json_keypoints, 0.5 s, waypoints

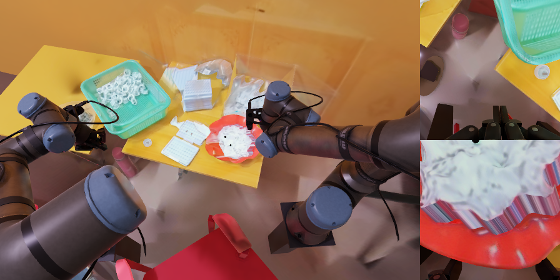R 346 -281 41, 1 0 -100, 99 -14 1, 88. L 310 360 125, 10 -29 -95, 32 -90 30, 4. Camera -193 -28 964, 52 -2 -86, -6 -100 -1
{"right": {"points": [345.1, -281.0, 161.5, 292.8, -273.3, 41.1, 399.2, -288.4, 41.9]}, "left": {"points": [297.1, 394.1, 239.3, 313.4, 349.1, 128.6, 305.7, 370.3, 121.4]}}

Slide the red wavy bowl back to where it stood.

{"right": {"points": [352.3, -279.9, 161.5, 299.6, -275.0, 41.2, 406.4, -284.5, 41.8]}, "left": {"points": [297.1, 394.0, 239.1, 313.3, 348.8, 128.5, 305.5, 370.4, 121.1]}}
